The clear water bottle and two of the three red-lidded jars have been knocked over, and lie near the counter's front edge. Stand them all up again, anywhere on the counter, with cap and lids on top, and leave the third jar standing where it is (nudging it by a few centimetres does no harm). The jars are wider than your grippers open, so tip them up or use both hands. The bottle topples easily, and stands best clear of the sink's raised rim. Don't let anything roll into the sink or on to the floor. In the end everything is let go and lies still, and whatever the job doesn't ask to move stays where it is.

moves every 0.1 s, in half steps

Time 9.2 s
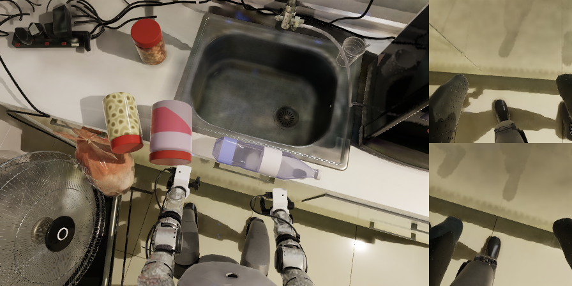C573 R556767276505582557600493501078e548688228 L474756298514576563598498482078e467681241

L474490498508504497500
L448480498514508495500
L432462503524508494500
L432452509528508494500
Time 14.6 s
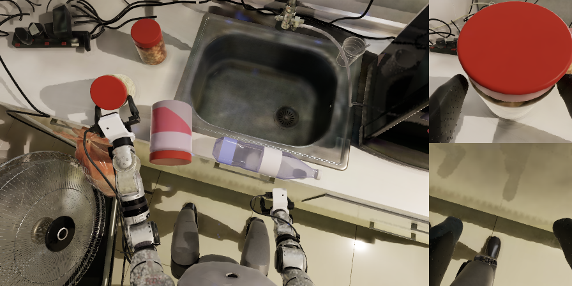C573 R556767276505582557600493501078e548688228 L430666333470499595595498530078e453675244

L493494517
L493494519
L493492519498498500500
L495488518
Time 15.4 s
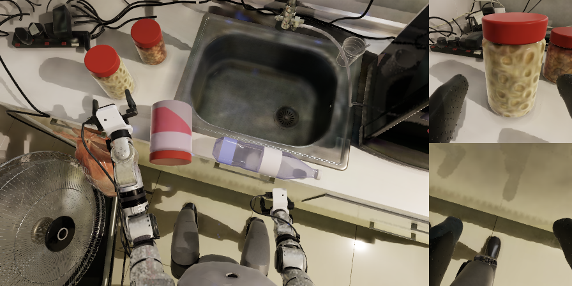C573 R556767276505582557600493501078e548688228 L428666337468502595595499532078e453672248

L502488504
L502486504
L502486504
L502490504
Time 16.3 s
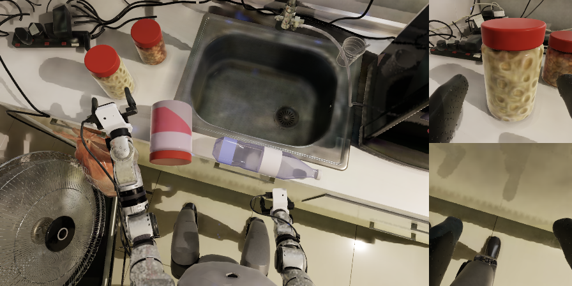C573 R556767276505582557600493501078e548688228 L428665338468501595595499532078e453672248

L485528455493490519500
L483536437492490525500
L489536435490492525500
L489534433490490525500
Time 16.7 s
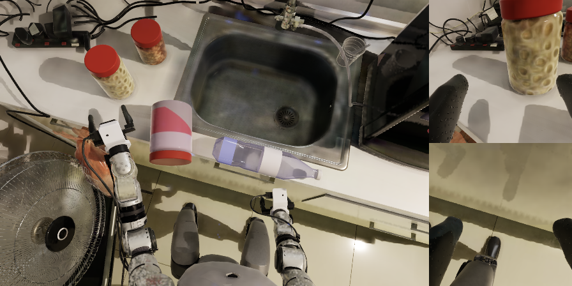C573 R556767276505582557600493501078e548688228 L424672327462502592592515537078e451678239

L493520456495494516500
L501524456495496516500
L504536446493498521500
L505546433490498525500
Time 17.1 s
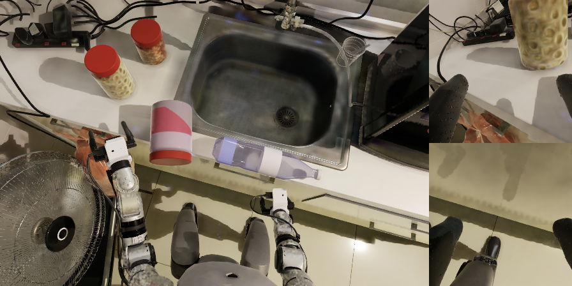C573 R556767276505582557600493501078e548688228 L423678317460502591588528538078e451681229

L505526456495498518500
L517526459495502516500
L529538452493506517500
L536550443491510521500
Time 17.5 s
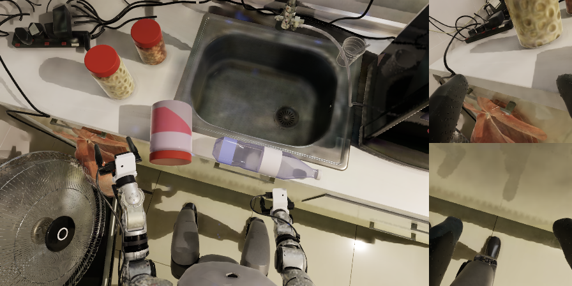C573 R556767276505582557600493501078e548688228 L426684310461502592585538536078e451683221

L529530462497508514500
L536528465497510512500
L545536463495512510500
L555548454493516513500
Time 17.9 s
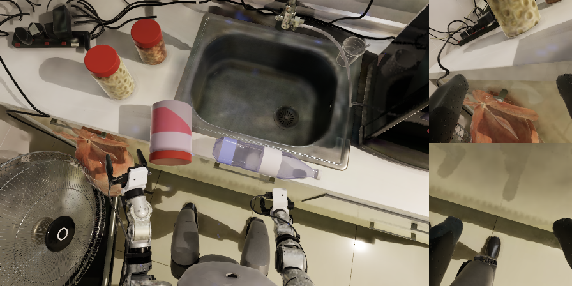C573 R556767276505582557600493501078e548688228 L434691303469502595584548527078e452684212

L542532467497512510500
L546530471498514502500
L554536470498516496500
L566546465497518492500
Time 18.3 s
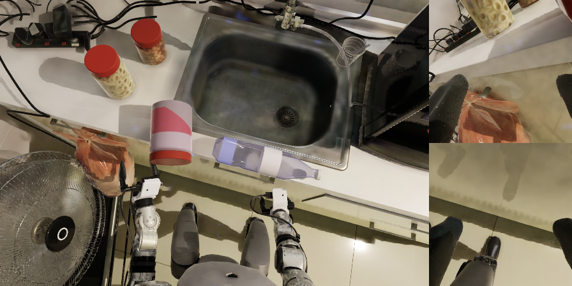C573 R556767276505582557600493501078e548688228 L443695298479502598585549517078e454684207

L544532475498512494500
L549528480501514484500
L561526484504518472500
L547526485502514474500
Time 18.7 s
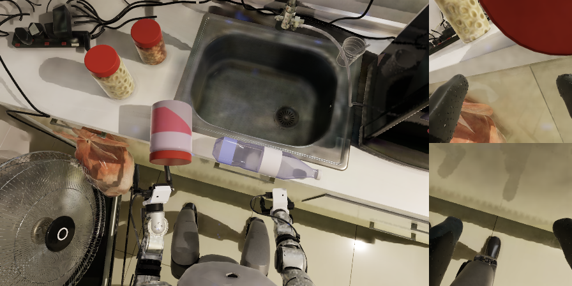C573 R556767276505582557600493501078e548688228 L453698296490500599591541509078e456684205

L541518489502512470500
L542516493504512466500
L532514494502508472500
L530514494502508472500
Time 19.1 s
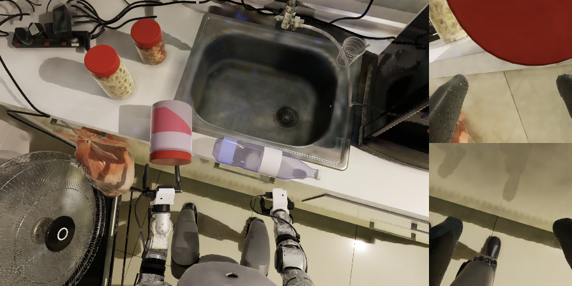C573 R556767276505582557600493501078e548688228 L460699296498498600596526503078e458685205

L530512494502508472500
L532512496502508470500
L520512495501504480500
L516512495499502482500
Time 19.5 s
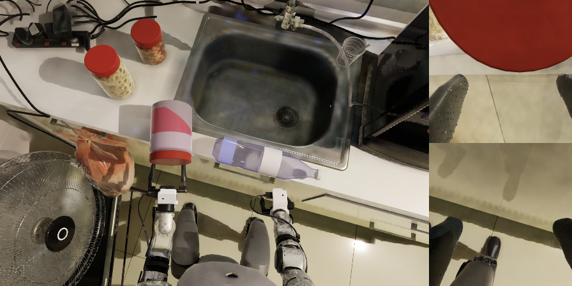C573 R556767276505582557600493501078e548688228 L465699297502495600599514499078e459686207

L516512493499502482500
L518510495499504482500
L516510495501504482500
L518510495501504482500
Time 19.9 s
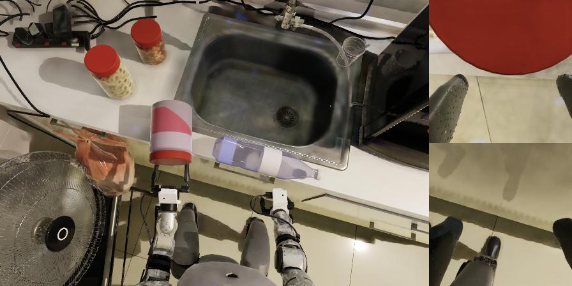C573 R556767276505582557600493501078e548688228 L468699297505492600600506496078e460686208

L518512493499502482500
L512512493497502488500
L506510494497500492500
L501510492498500494500
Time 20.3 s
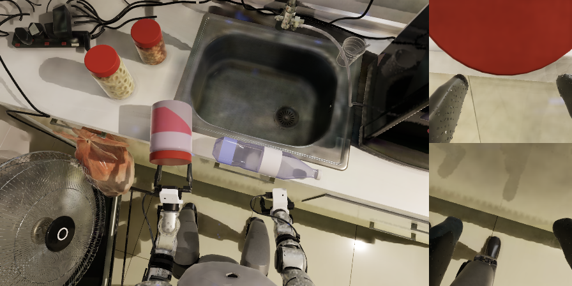C573 R556767276505582557600493501078e548688228 L469699298506491599600501494078e461686208

L499510492496498496500
L499510492496498496500
L499510492496498496500
L502508494
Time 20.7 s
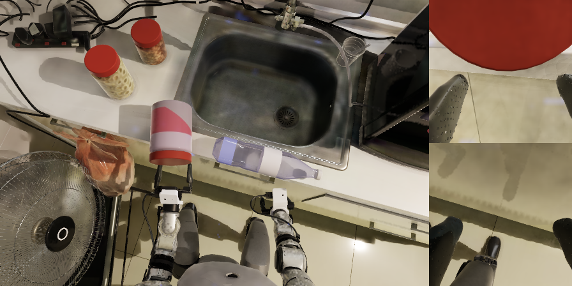C573 R556767276505582557600493501078e548688228 L469700297506492600600500494078e461686208

L502506496
hold
hold
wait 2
L499496514500504500500
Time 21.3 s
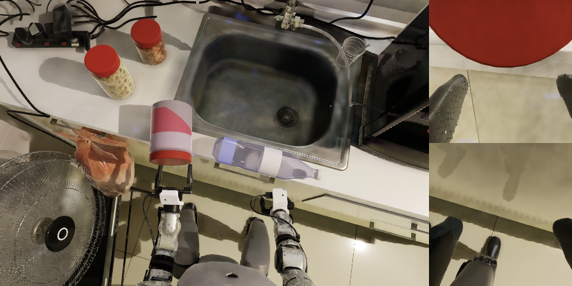C573 R556767276505582557600493501078e548688228 L470700297506492600600499494078e462686208

L498490528500506500500
L496484534
L494482532
L496470522
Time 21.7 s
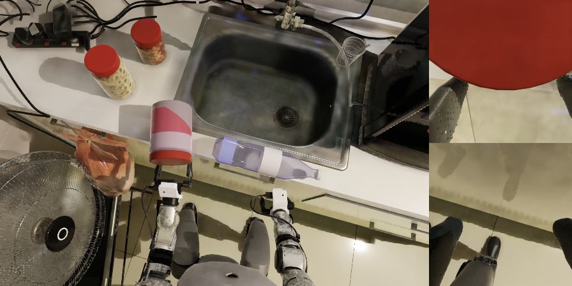C573 R556767276505582557600493501078e548688228 L470698302508493599600498492078e460687211

L495460512
L493456509
L489454509
L479458514
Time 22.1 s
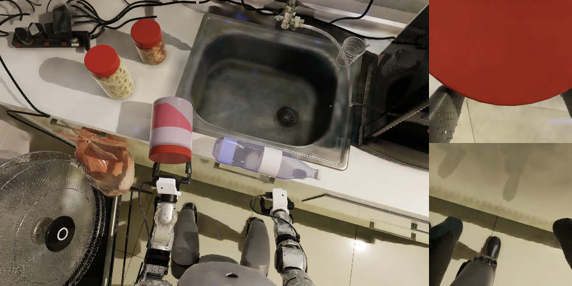C573 R556767276505582557600493501078e548688228 L470693303509495599600498491078e459686211

L467466514
L461474515
L463476515
L467478514
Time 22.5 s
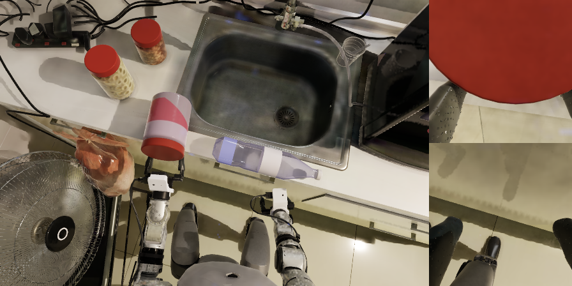C573 R556767276505582557600493501078e548688228 L465690305509495599600498491078e456685212

L477482512
L479486510
L481484509
L477482510
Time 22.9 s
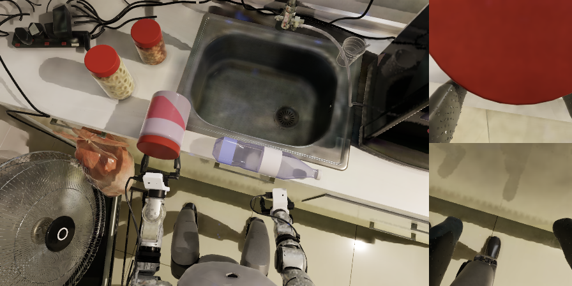C573 R556767276505582557600493501078e548688228 L461690306508495600600498491078e455685213

L477480510
L477480512
L483482509
L486484507
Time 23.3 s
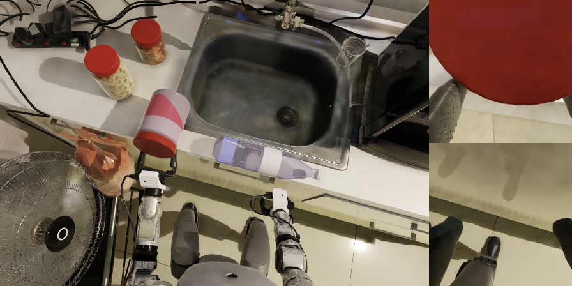C573 R556767276505582557600493501078e548688228 L459689307508495600600498492078e453685214

L490486505
L492486505
L492486505
L492486505
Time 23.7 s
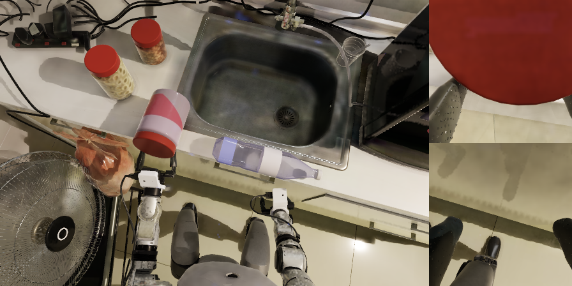C573 R556767276505582557600493501078e548688228 L459688307508494599600498492078e453685214

L494488504
L496492502
L498494502
L498496500
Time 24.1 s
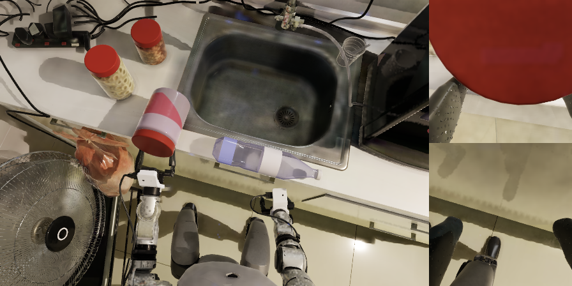C573 R556767276505582557600493501078e548688228 L458688307508494599600498492078e453685214

hold
hold
hold
L508494499496494500500
L516492499492486503500
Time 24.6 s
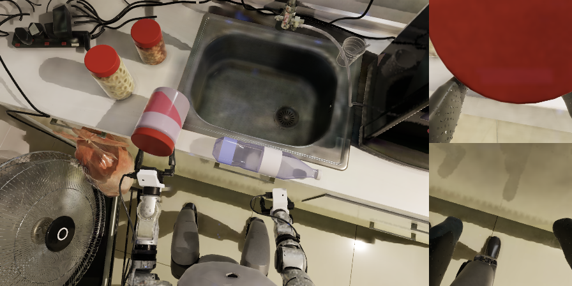C573 R556767276505582557600493501078e548688228 L458686308505494600600498494078e454685214

L524490502486478503500
L531494508482476503500
L533492514480472503500
L535492516478468504500
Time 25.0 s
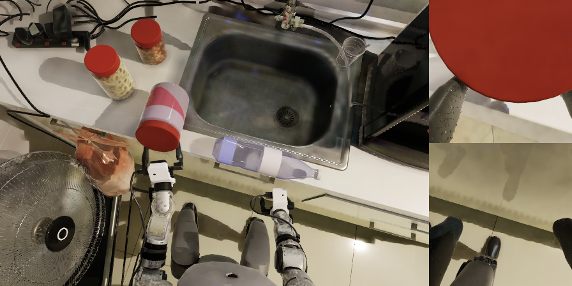C573 R556767276505582557600493501078e548688228 L462683310489502599599499511078e458686218

L524490520482476505500
L514490525486484507500
L504490530490490507500
L504488534490490507500
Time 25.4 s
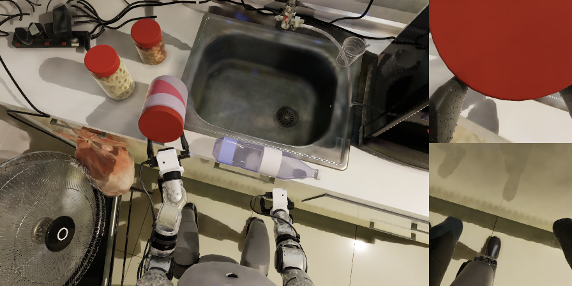C573 R556767276505582557600493501078e548688228 L464679314480506598598502520078e462686225

L502496528490492505500
L504504522490494505500
L505508516490496503500
L507506514492496503500
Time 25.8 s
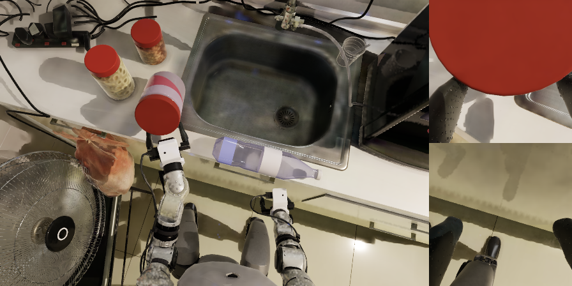C573 R556767276505582557600493501078e548688228 L463677319475508596597504525078e464685232

L507504514492498503500
L507504514494498502500
L509506511494500502500
L509508507
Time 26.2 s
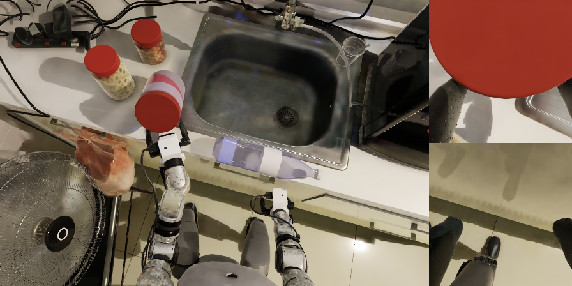C573 R556767276505582557600493501078e548688228 L463676321472509596596505527078e465684234

L508508503
L510508501
L510508501
L510508501
L510508501
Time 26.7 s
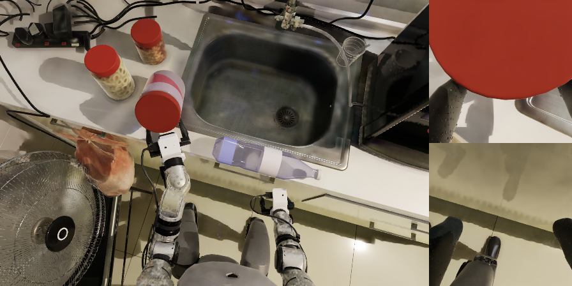C573 R556767276505582557600493501078e548688228 L463676321472510595596506528078e465684235

L510506501
L508504501
L504502500
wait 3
L503494508502496504500
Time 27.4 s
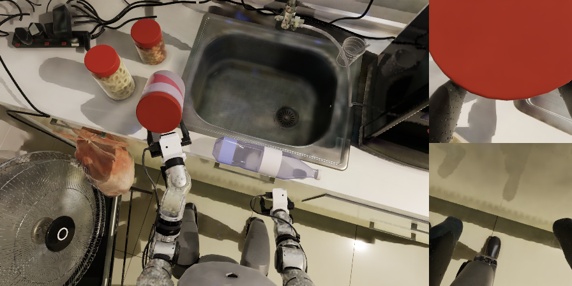C573 R556767276505582557600493501078e548688228 L464677321472511595596507527078e466684235

L505488518504492506500
L504482530507488510500
L502482534507484512500
L505480536509482513500
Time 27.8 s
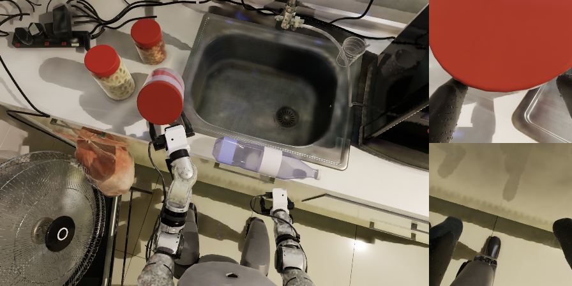C573 R556767276505582557600493501078e548688228 L465673327465505594593510534078e469681241

L508480533511478513500
L506482532511476515500
L504484530511478515500
L499490520507484512500
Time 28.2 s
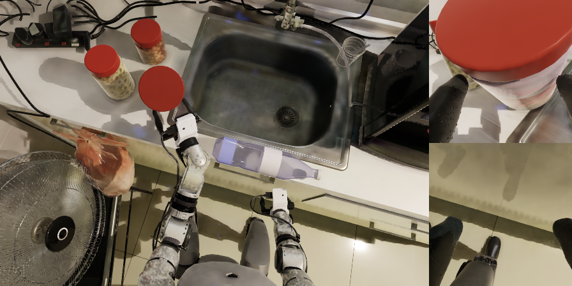C573 R556767276505582557600493501078e548688228 L467670332454496589588515546078e473677247

L495494516500494506500
L493492517
L491488519498502502500
L493494513
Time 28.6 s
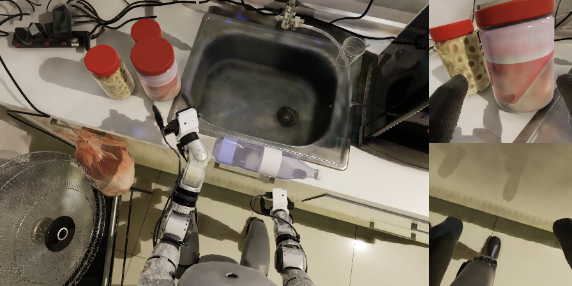C573 R556767276505582557600493501078e548688228 L467669335454495588587518546078e474675250

L493496511
L495494512498502502500
L493490517
L493490517498502502500
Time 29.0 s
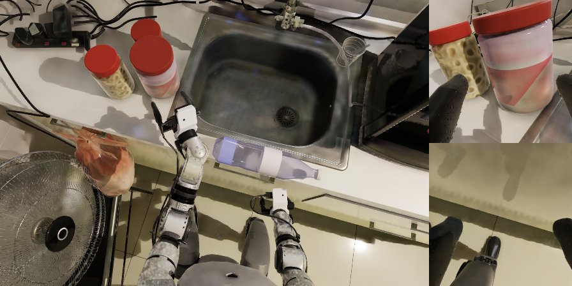C573 R556767276505582557600493501078e548688228 L466668337455496589587519545078e473674251

L495494512
L494496506
L494496502
L496494502
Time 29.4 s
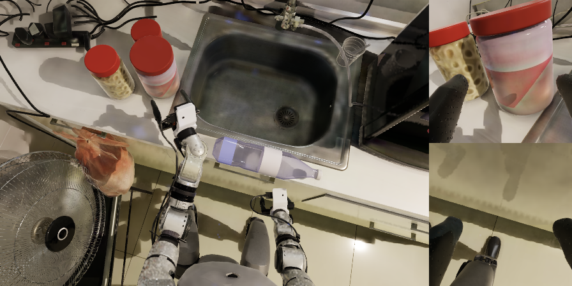C573 R556767276505582557600493501078e548688228 L466668338455497589587520544078e473673252

L496494502
L496494500
L498496500
L500496500
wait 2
R503488486508496495500 L495496492500506496500
R506474473515492491500 L493496484498510494500
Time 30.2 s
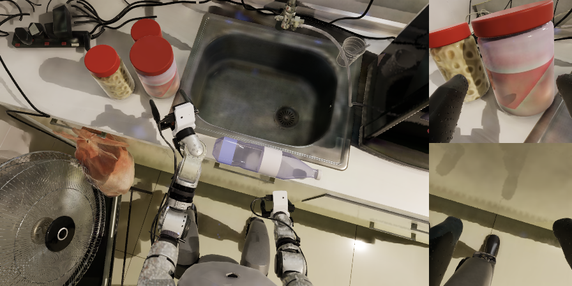C573 R557767272506582557600492501078e548689222 L465667338457497590588519543078e472673251

R506448471529486484492 L488496477497516490500
R506430477537482479492 L488496473495520488500
R507446485529486484500 L490496479497514492500
R507444485533486482495 L486496477497516490500
